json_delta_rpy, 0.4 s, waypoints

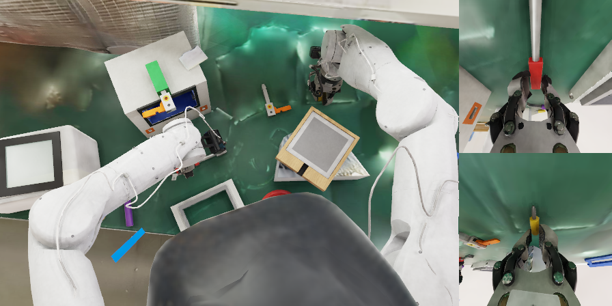R 450 -410 15, -15 6 -99, -40 -92 0, 14. L 389 60 16, -1 12 -99, -100 -7 0, 21. Camera 179 -8 1038, 19 -7 -98, -34 -94 0

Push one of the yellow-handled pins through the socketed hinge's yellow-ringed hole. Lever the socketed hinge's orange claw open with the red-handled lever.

{"right": {"position": {"x": 3.2, "y": 20.0, "z": 38.8}, "rotation": {"roll": 4.8, "pitch": 1.1, "yaw": -3.1}, "grip": 0.00}, "left": {"position": {"x": 1.5, "y": 25.8, "z": 50.7}, "rotation": {"roll": 0.3, "pitch": 0.1, "yaw": 0.1}, "grip": 0.00}}
